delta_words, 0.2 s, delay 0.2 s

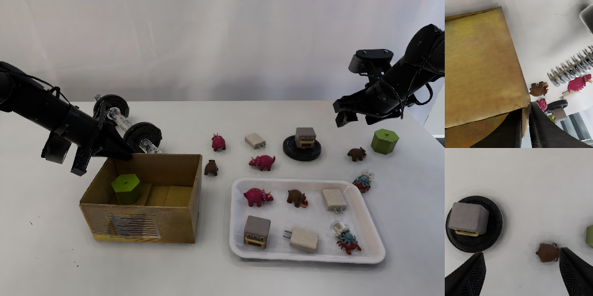R 286 339 552, -12 85 52, 98 3 18, 65. L -199 362 467, 66 73 17, 6 -27 96, 6. Camera 457, -1 60 80, 100 1 0

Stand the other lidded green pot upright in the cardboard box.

R right 56 down 16 away 10 tipnear 3 cw 3 tipright 1 open 1 L right 0 tipaway 0 close 5
